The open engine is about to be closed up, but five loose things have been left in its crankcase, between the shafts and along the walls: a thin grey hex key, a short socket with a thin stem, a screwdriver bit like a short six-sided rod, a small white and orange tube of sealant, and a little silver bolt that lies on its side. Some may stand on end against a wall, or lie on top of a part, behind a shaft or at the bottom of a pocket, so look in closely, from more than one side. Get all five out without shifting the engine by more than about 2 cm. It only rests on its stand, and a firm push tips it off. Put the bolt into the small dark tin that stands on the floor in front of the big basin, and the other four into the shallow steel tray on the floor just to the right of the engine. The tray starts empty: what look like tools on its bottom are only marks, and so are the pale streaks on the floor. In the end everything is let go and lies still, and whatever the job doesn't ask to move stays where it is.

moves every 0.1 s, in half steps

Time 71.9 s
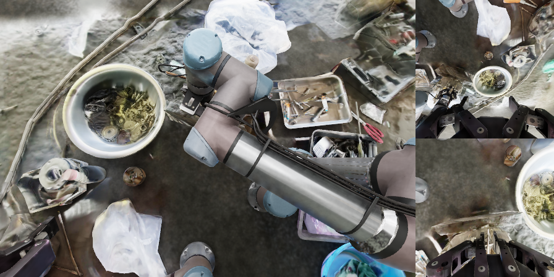C579 R502657306500600501411500545021 L440573231495589546400498491087

R500528497
R500528497
R500520497
R499514499
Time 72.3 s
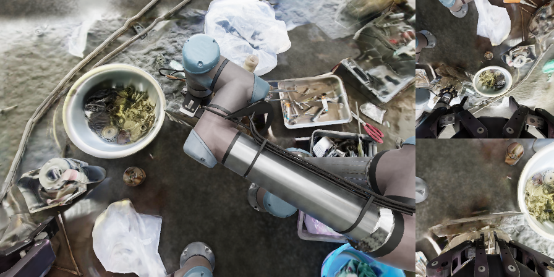C579 R502661306501600501411500545021 L440573231495589546400498491087

R499508499500500500479
R500504500500500500479
R500502500501500501479
hold
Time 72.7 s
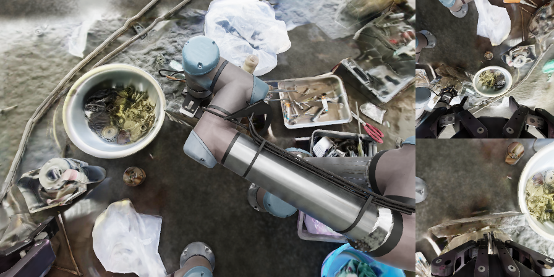C579 R502662306501600501411500545006 L440573231495589546400498491087

R500500500500500500492
hold
R501478501
R503456506
R516414512
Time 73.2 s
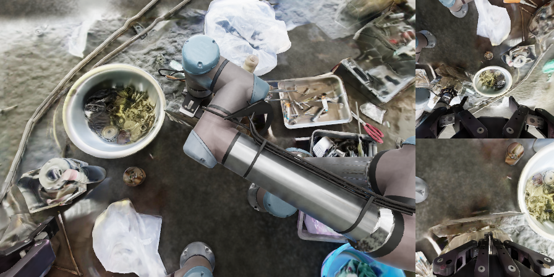C579 R502660306501600501411501545004 L440573231495589546400498491087

R530380520
R556356528
R577344535
R567378528
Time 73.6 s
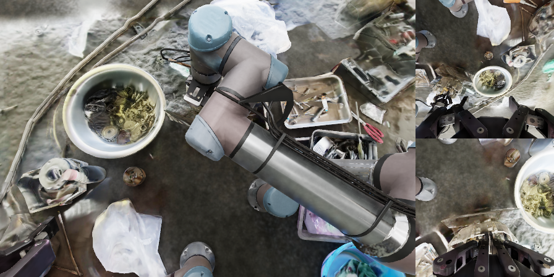C579 R507645309501600501411501545004 L440573231495589546400498491087

R584380530503496500497
R596382533506494500497
R614376539511488497497
R629370544517484497497
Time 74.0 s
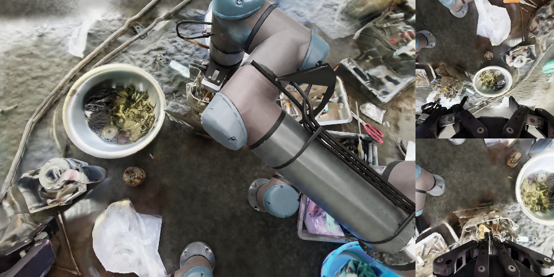C579 R518631313502600503410500543004 L440573231495589546400498491087

R604398535515486495497
R611400536518482495497
R617400539521478492497
R631394544525474491497
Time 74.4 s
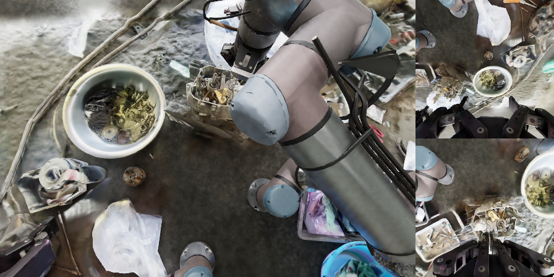C579 R532618318503599510407499536004 L440573231495589546400498491087

R644386548529470489497
R614412536522478491497
R611416534521478492497
R607422532520480494497
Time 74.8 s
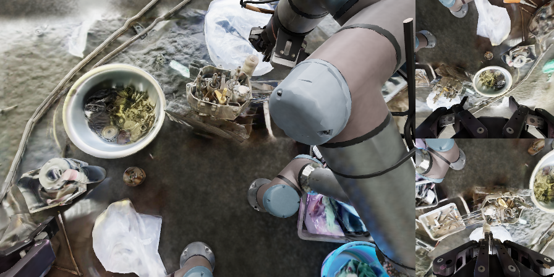C579 R547607323506598521403500526004 L440573231495589546400498491087

R583440523515486495497
R558456517511490497497
R534472510507494498497
R517484505
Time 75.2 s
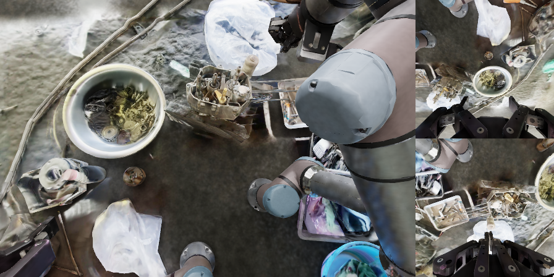C579 R554602326506596526402501521004 L440573231495589546400498491087

R510490501
R506494500
R503494500
R503496500
R503496500
R503496500
R503496500
R503496500
R501496499
hold
R502502504
